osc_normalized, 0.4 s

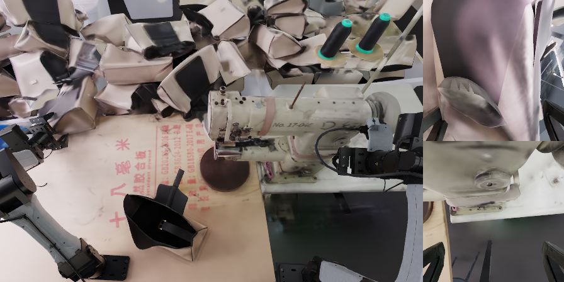R 276 -384 297, 45 0 -89, 0 -100 0, 98. L 486 611 52, 91 -5 -41, 40 30 87, 97. Camera -1 -2 867, 48 0 -87, 5 -100 3

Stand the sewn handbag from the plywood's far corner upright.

[0.000, 0.000, 0.000, 0.000, 0.000, 0.000, -1.00, 0.025, -0.002, 0.002, 0.000, 0.000, 0.000, -1.00]
